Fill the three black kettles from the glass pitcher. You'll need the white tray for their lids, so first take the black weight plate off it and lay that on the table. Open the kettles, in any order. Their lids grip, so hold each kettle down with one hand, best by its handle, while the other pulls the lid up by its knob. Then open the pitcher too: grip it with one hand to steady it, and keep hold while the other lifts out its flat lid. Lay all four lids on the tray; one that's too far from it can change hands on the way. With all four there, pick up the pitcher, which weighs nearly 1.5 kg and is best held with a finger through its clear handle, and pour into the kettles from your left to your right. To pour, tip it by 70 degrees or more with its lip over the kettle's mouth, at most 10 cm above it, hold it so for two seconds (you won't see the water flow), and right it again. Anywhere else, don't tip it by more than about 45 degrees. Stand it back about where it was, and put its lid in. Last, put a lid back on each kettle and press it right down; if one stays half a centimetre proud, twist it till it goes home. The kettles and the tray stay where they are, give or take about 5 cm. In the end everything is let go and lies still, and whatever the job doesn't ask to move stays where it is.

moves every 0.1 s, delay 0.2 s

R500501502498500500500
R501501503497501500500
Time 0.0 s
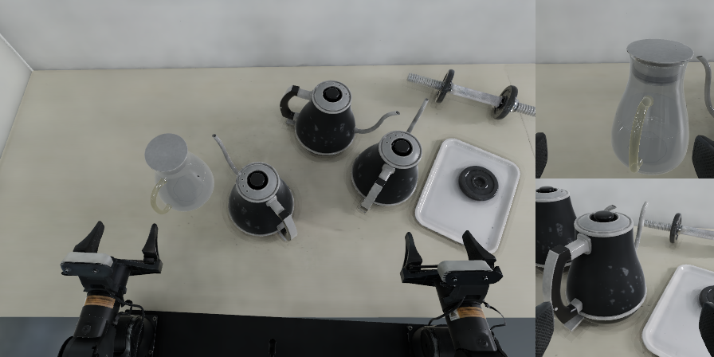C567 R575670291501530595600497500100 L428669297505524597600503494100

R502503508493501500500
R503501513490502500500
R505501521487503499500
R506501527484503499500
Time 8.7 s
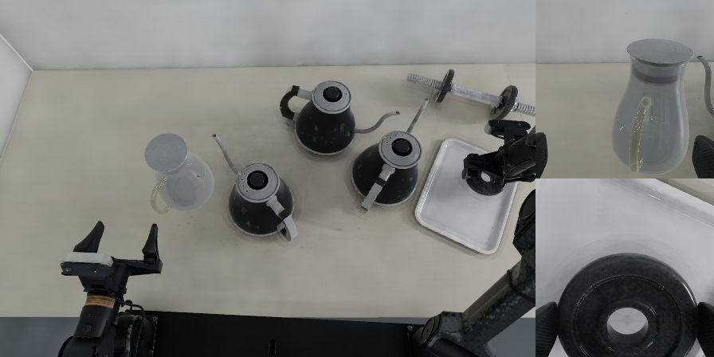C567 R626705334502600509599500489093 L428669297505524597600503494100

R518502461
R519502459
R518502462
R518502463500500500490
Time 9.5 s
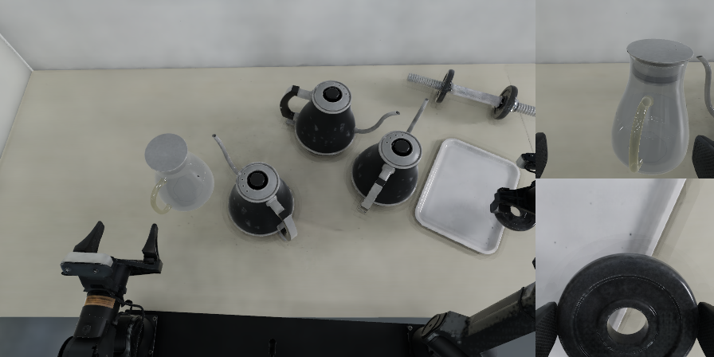C567 R638703309501600507599500489093 L428669297505524597600503494100

R512505471
R515506464
R511506473
R510510474
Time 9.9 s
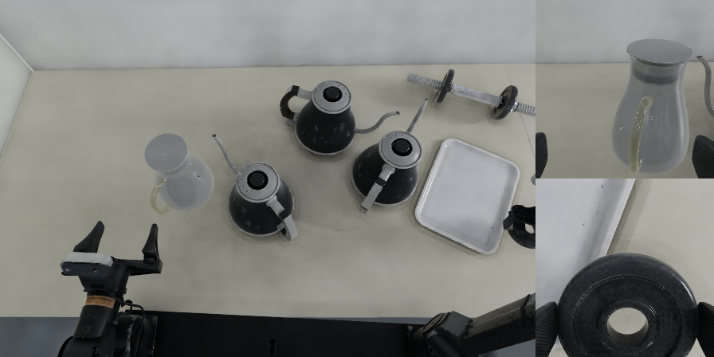C567 R642703299500600507599500489093 L428669297505524597600503494100

R509512476
R509514475
R508514477501499500490
R503517486
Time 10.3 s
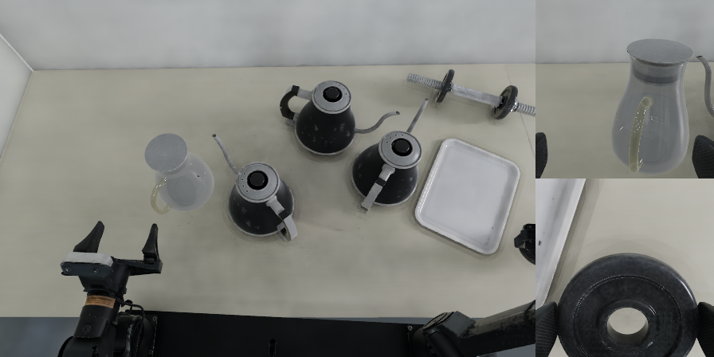C567 R646705290501600507599500489093 L428669297505524597600503494100

R499519493
R497520498
R496520498
R496520498
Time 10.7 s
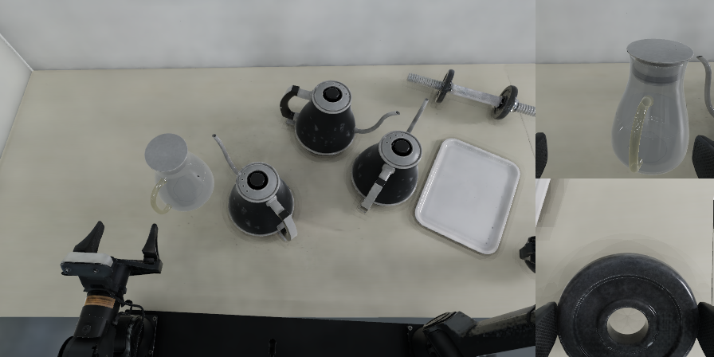C567 R648708287502600509600499490093 L428669297505524597600503494100

R496516498
R496516498
R495517498
R495518498
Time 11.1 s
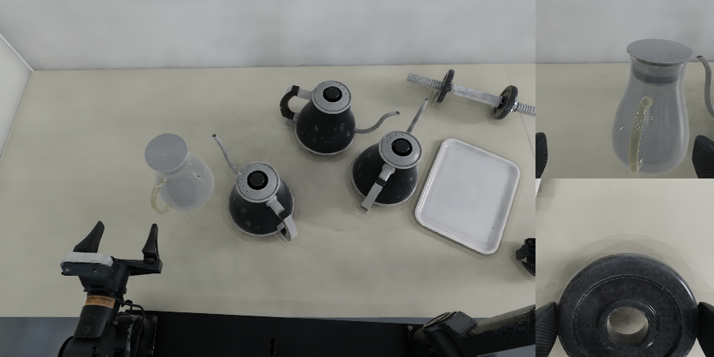C567 R648710287502600509600499490093 L428669297505524597600503494100

R495516497
R495512498
R495510498
R495510498
